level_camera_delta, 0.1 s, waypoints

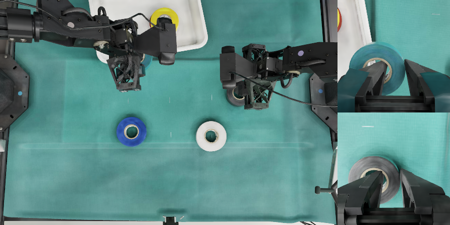R 190 750 180, -27 96 0, 0 0 100, 21. L -65 688 209, 23 97 1, 6 0 -100, 23. Camera 769, 1 99 14, 100 -1 0

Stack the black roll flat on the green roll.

R495460500500501499486 L540490560501503499487
